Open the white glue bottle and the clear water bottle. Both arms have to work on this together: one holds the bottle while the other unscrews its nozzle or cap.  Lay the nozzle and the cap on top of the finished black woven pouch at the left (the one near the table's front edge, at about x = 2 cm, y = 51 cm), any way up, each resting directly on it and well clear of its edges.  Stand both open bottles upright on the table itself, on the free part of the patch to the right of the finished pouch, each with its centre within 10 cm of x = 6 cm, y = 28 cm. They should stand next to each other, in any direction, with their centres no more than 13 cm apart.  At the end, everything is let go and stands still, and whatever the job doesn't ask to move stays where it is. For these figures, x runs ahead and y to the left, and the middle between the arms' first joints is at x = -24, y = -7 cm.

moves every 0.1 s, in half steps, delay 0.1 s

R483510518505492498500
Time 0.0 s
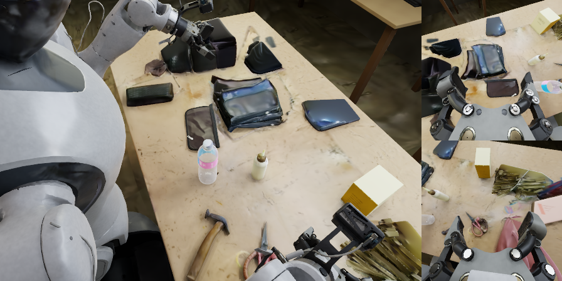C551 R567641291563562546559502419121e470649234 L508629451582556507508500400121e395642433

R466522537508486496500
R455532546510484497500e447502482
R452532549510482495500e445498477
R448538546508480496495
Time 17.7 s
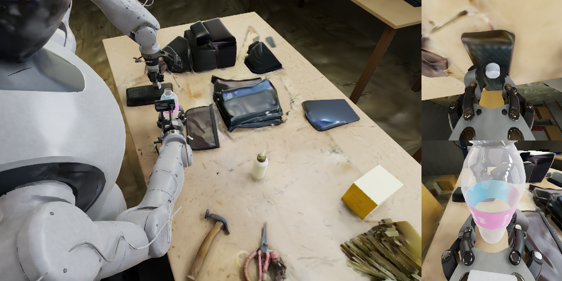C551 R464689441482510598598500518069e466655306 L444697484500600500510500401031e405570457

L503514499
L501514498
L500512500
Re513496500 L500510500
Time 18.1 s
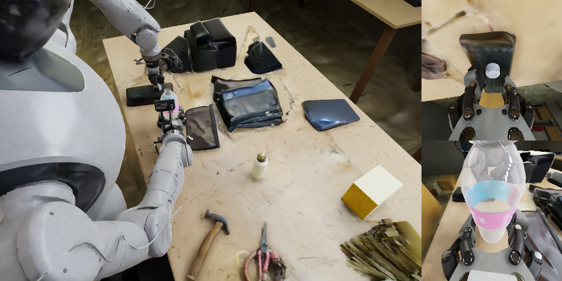C551 R464689441482510598598500518069e466655306 L444699484500600500510500401031e406571457

R500500500500500500530e513496500 L500506500498500499515
R501502498500498500530 L501502498498500499515
R500502500499500502523 L502502501500500500511
R500502500499502502506
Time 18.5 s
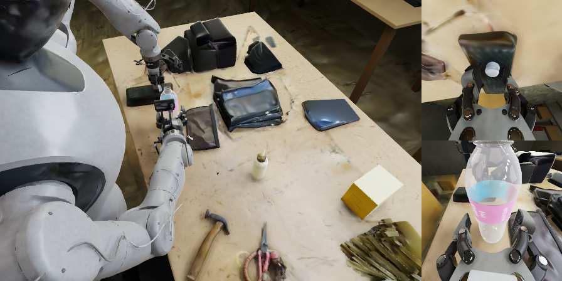C551 R464689441481510598598500519094e467654306 L444700484500600500510500401044e406572457

hold
hold
hold
hold
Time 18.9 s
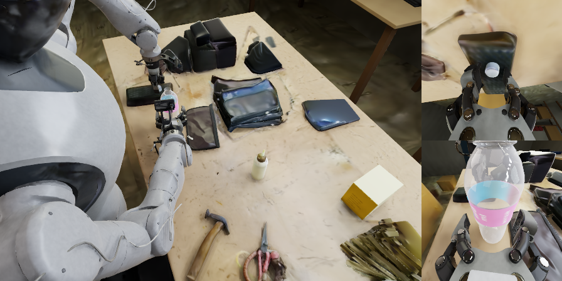C551 R464689441482510598598500518097e467655305 L444700484500600500510500401044e406572457

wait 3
R505494474 L500472500
R510486446 L500444500
R515486431 L503430499
R516486429 L503428499
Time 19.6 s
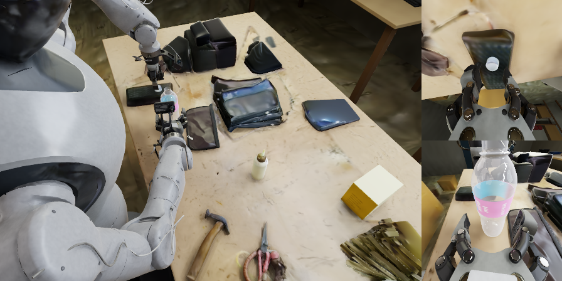C551 R465687435482510598598500518097e469657298 L444694484500600500510500401044e404568456

R518486430 L500428500
R522488429500502500500 L500428500
R535494436500506500500 L500430500
R543498441500510500500 L500434500
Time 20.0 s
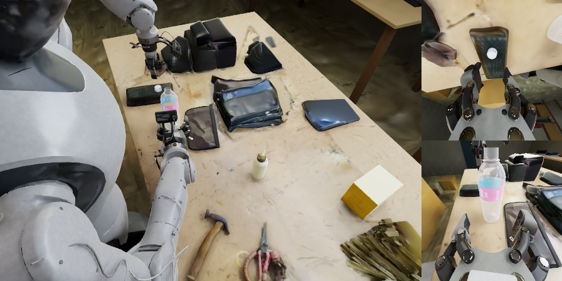C551 R469684422483510598598500517097e471660283 L444679484500600500510500401044e403557452

R550502445500512500500 L497460501
R550502445500512500500 L497486501
R550502445500512500496 L495502496
R550500445500512500500 L497502497
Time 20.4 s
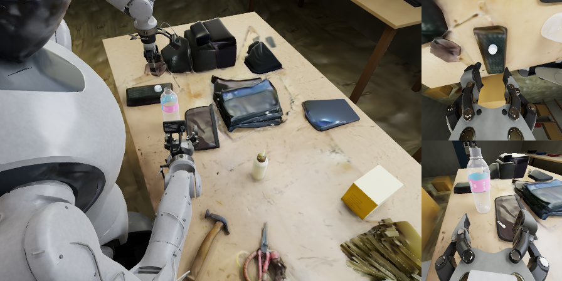C551 R478684411490510599600500510097e472661272 L444673484500600500510500401044e402552449

R550500445500512500495 L497502497
R550500445500512500500 L497502497
R550500445500512500500
R550500445500512500500
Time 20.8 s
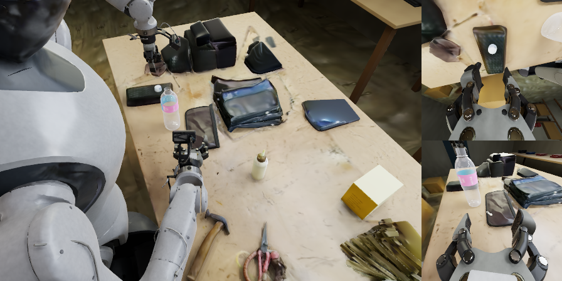C551 R488684400499510599600500501092e472660262 L444673484500600500510500401044e402552449

R550500447500512500500
R550500447500512500500
R550498445500512500494
R550500445500512500494e488492460
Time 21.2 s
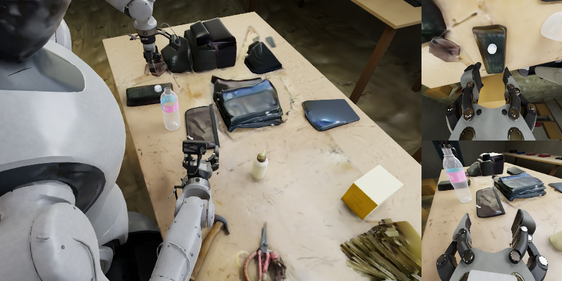C551 R498684390507510599600500493091e472658254 L444673484500600500510500401044e402552449

R550500445500512500495e487490464
R548500447500512500500
R552498448500512500500
R555500451500512500500
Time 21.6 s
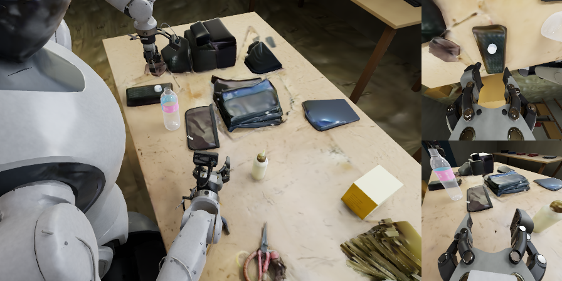C551 R508684380515510598599500485086e471655247 L444673484500600500510500401044e402552449

R559500457500512500500
R560500459500512500500
R565500465501514498500
R567500470499512497500
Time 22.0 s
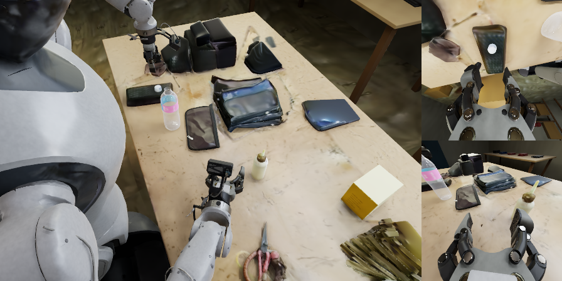C551 R520683371523510597597500476086e471653243 L444673484500600500510500401044e402552449

R541498485500508500500
R538496488500506500500
R537500490500506500500
R544500488500508500500
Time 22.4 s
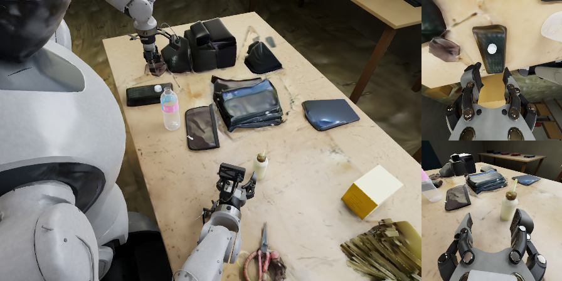C551 R529683368529510595596500471086e473653242 L444673484500600500510500401044e402552449

R528498493
R523498495500504500500
R522498497
R520498496500504500500
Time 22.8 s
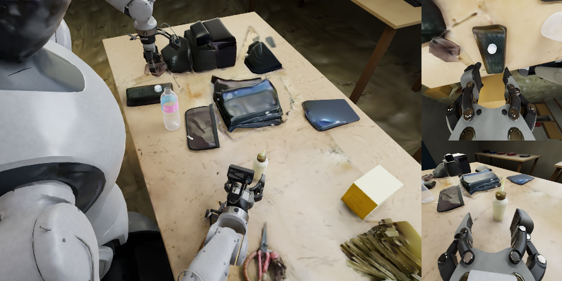C551 R535683366532510594595500468086e474652243 L444673484500600500510500401044e402552449

R518498498
R514500496
R514498496500502500500
R514498496
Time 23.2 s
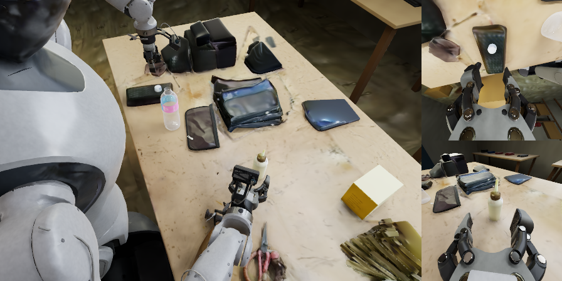C551 R538683365534511594594500466086e475652243 L444673484500600500510500401044e402552449

R513498498501502498500
R511498498
R504498499
hold
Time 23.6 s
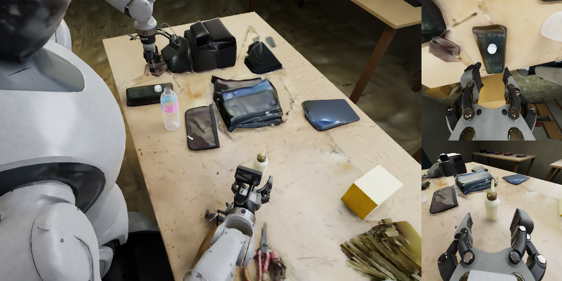C551 R540683365535511593594500465086e475653244 L444673484500600500510500401044e402552449

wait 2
R506512519
R510526537
R512528551
R513524549
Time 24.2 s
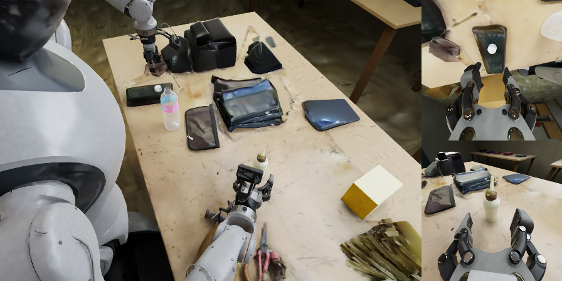C551 R542687369535510593594499465086e476654248 L444673484500600500510500401044e402552449

R508512532
R507508528
R509508529
R509508530
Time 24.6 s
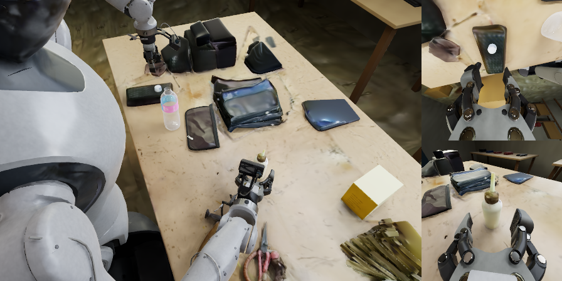C551 R544690376535510593594499465086e478656256 L444673484500600500510500401044e402552449

R504504520
R503502516
R503504516
R503502516
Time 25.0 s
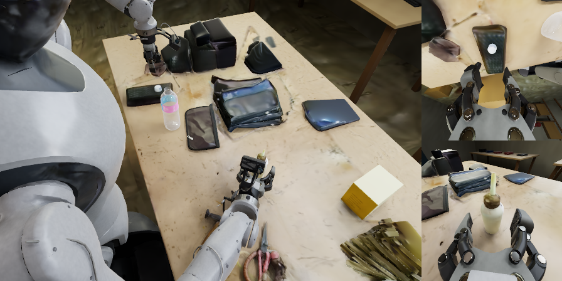C551 R545691379535510593594500465086e480656260 L444673484500600500510500401044e402552449

R502502513
R504502512
R504502514
R502502513
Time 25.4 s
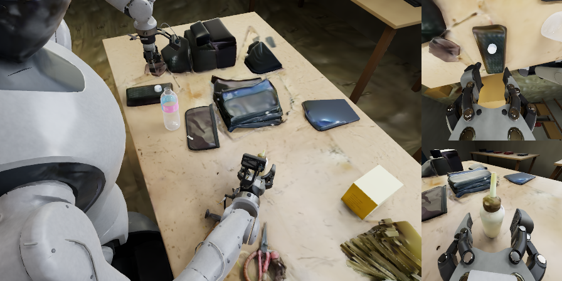C551 R546692382535510593594500465086e480656263 L444673484500600500510500401044e402552449

R501500509
R499500504500500500460
R499498502500500500460
R499500502500500500461
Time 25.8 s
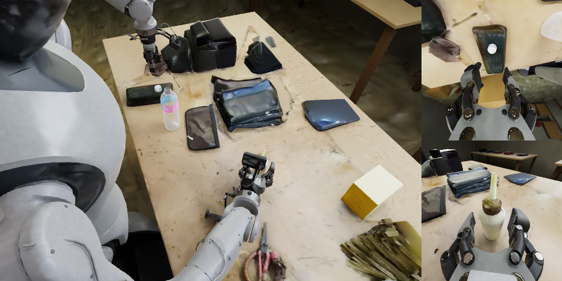C551 R547692383535510593594500465064e481656264 L444673484500600500510500401044e402552449

R497500501500500500480
R497500501500500500484
R499500502500500500484
R500500500500500500484
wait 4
R497476501 L508476488500508500500
R494452504 L514452477500516500500
